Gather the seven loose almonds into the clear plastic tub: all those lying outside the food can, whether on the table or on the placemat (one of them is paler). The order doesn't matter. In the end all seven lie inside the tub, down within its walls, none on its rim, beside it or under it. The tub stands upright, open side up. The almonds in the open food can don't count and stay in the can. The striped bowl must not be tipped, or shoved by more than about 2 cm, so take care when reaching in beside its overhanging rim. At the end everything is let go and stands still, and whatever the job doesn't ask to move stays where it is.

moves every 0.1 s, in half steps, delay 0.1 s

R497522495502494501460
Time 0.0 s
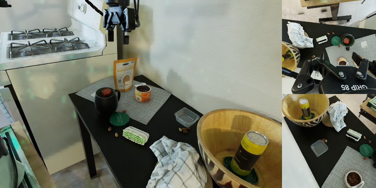C533 R482544390498598483436512576088e404450314

R493546489504488501460
R491572482506480502460
R488590477509476502460
R486596473510474503469
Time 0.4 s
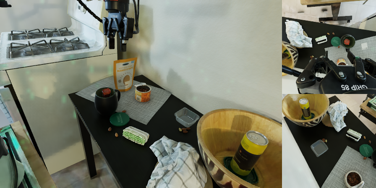C533 R481550389499599483433512573059e404450314

R485598471510474503479
R482596472510472503490
R481596473513472503500
R483574480512478502500
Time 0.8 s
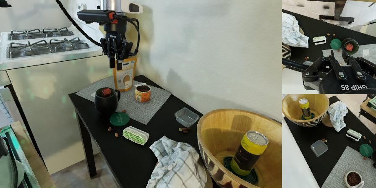C533 R480564385499599486424509564033e405450313

R484574481512478502500
R484576481512476502500
R484586481513474503500
R485574484510478503500
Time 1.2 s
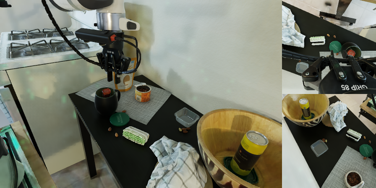C533 R478576382500599489417506556034e406450314

R486576483510478503500
R486580486510478503500
R486588483512474502500
R487574484509480502500
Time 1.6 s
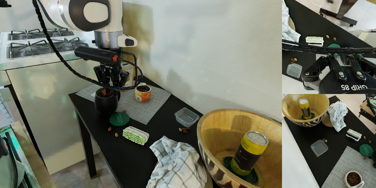C533 R476587379500600493412503547034e409450316

R487578484509480502500
R489580485510478501500
R489584485510478501500
R490568487507482501500
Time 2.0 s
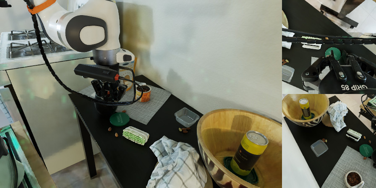C533 R474599376500600496407501538034e415451321

R493562489506486500500
R498552493506488500500
R500548494506490500500
R500542494506492500500
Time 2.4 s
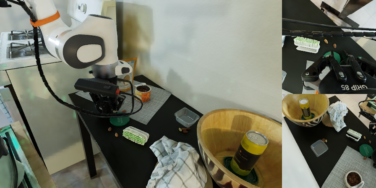C533 R473608374500600498405500531034e421453326

R501534496504494498500
R503528497
R503524497
R504522498
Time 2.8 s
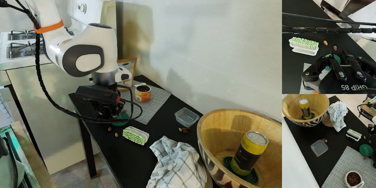C533 R472613374499600499404500529034e425455330

R504520498
R504520498
R506518500
R506512500
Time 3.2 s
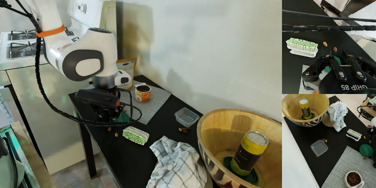C533 R472616374500600499404500529034e428456332

R506506502
R506502502
R507500504
R507498504
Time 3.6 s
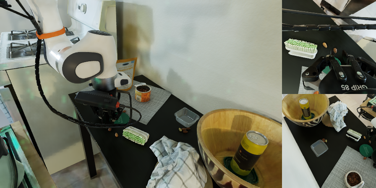C533 R472618373499600499404500529034e429457333

R507500504
R507500504
R507500504
R507500504
R507500504
R506500502
R504500501
hold
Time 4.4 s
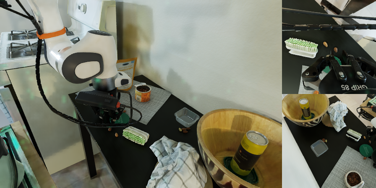C533 R472618374500600500404500529034e429457333

hold
hold
hold
hold
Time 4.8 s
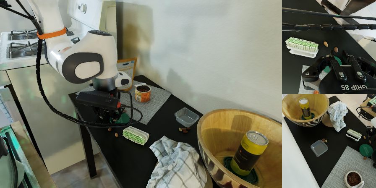C533 R473618374500600500404500528034e429457334

R500514503
R502526504
R502538504
R500542503
R499534504
R499528504
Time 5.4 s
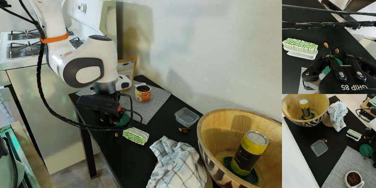C533 R473622374501600500404501529034e432459337

R500522506
R498516506
R498514506
R496512505
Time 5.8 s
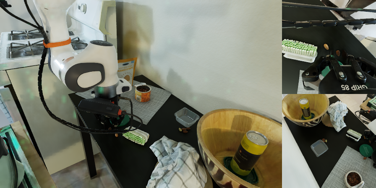C533 R473625374501600499404501529034e435461340

R496512505
R496512505
R496512505
R496512505
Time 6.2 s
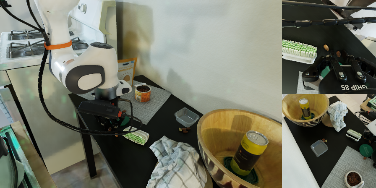C533 R473627374501600499404501529034e436462341

R496512505
R496512505
R496512505
R496512505
R496512505
R496512505
R496512505
R496512505
R496512505
R496512505
R496512505
R496512505
R496512505
R496506505
R496498505
R496498505500498503466
R496498505500498503466
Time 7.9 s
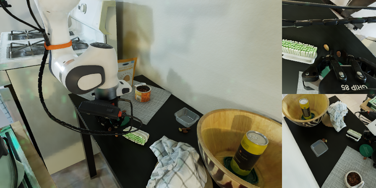C533 R474627374501600500404501528033e436462341

R495500503500500503469
R493500502500500503480
R493500502500500503488
R493500502500500503488
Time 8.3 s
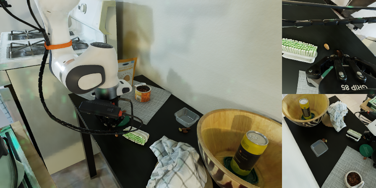C533 R474626374501600500404501528012e436462341

R493500502500500503488
R493500502
R494500500
R496500499
R497500497
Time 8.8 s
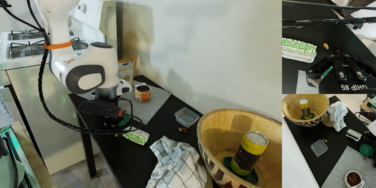C533 R473626375501600500404501528012e437462341

R497482497
R500464497
R520444504500506500490
R541424511500510500490
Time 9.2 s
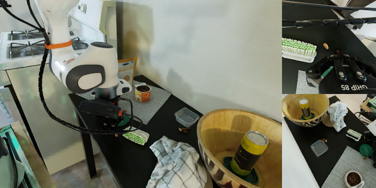C533 R473626375500600500404500528012e436462340

R565422516501516498490
R579428518501522498490
R588438517501526498490
R565458510498522499490
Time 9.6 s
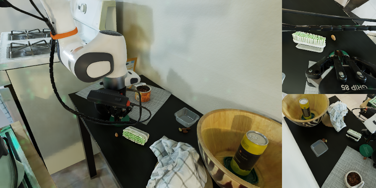C533 R483617378502600502406501533012e433459335

R566468512500522500490
R571472513500522500490
R582474515500524500490
R569482511500522500490
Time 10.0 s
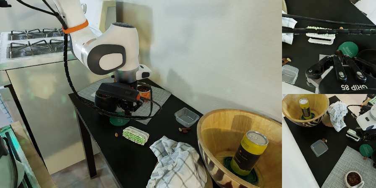C533 R493612381503600503409501541012e433458334

R575488514499522502490
R579492515499524502490
R589492518500526500490
R575494514500522500490
